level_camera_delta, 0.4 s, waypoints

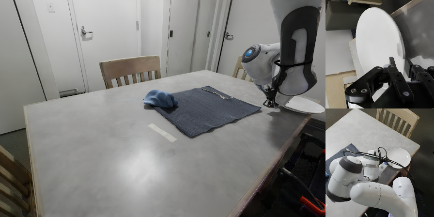R 551 277 631, 75 61 25, -58 79 -19, 22. Camera 312, 2 47 88, 100 -5 0

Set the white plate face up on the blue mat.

R505509501500500500501
